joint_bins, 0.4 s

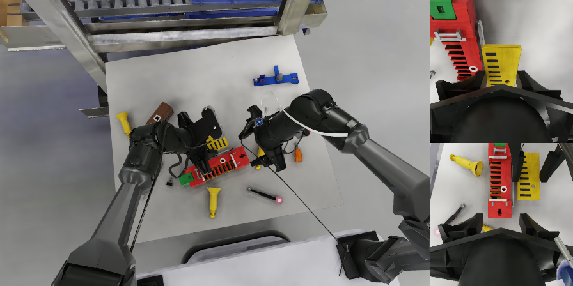R joints 26 106 -86 25 67 97, 314 -39 87, -4 41 -91, 98 20 5, 62. L joints -22 106 -78 -31 54 72, 351 59 65, 10 -49 -86, 98 21 0, 43. Camera 161 84 750, 27 -6 -96, -19 -98 1

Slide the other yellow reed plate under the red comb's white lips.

130 138 130 125 125 129 186 128 128 128 128 128 128 0
